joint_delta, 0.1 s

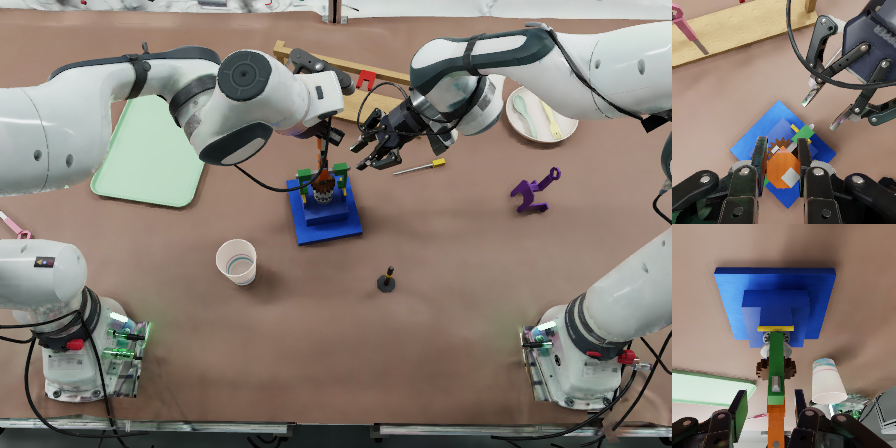R joints 24 4 19 -134 70 141 63, 336 -51 209, -18 68 -71, -97 -26 0, 41. L joints 0 -16 -61 -135 0 154 -28, 321 23 316, 41 -28 -87, -56 -83 1, 22. Camera -262 6 1100, 44 -1 -90, 1 -100 2

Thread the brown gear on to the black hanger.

R500500500500500500500501 L478480522510481474512478
